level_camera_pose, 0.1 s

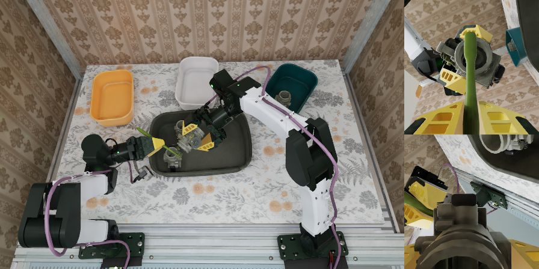R -64 757 426, -79 47 -40, 61 70 -37, 59. L -158 752 411, 97 -2 24, -8 92 39, 12. Camera 956, -4 86 50, 100 5 0
R484689356421547460561570463059 L460688353597498524492592539012

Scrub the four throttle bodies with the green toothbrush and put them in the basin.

R484689357421548461561571464018 L461689353597498524492592538000
